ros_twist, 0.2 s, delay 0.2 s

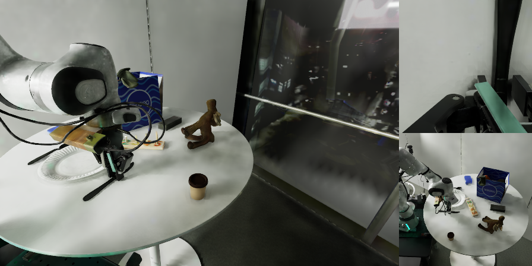R 342 69 15, 0 0 -100, -1 100 0, 29. Camera 34 -317 374, 83 33 -44, 39 -92 4

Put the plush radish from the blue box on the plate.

twist: {linear: {x: 0.001, y: 0.000, z: 0.015}, angular: {x: 0.00, y: 0.00, z: 0.00}}
gripper: {position: 0.028}
